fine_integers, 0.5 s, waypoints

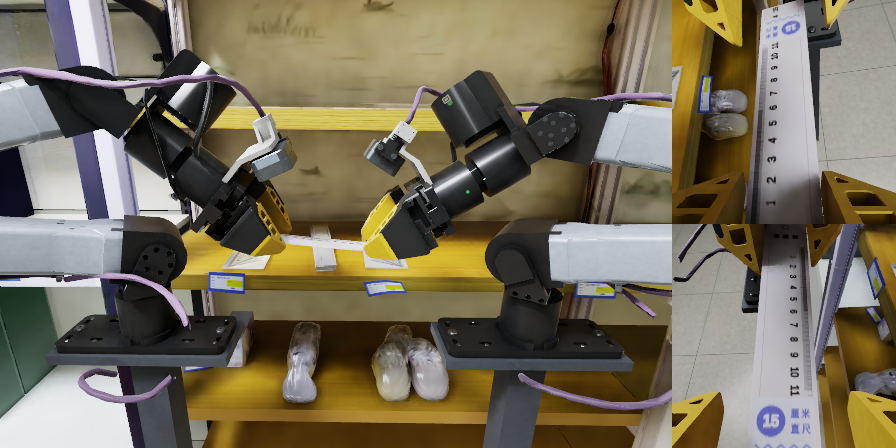R 30 -43 122, -2 85 -53, 100 -1 -5, 60. L 31 70 125, 7 -76 -65, -99 4 -16, 34. Camera -414 -8 282, 95 2 -31, 2 -100 0
2977,-4268,12188,-16256,-15658,-8540,5956,3063,6965,12496,16440,-18514,9212,3365

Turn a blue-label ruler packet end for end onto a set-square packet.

2972,-4142,11223,-16574,-15607,-8122,3034,3869,6459,13155,16316,-18540,9889,2990
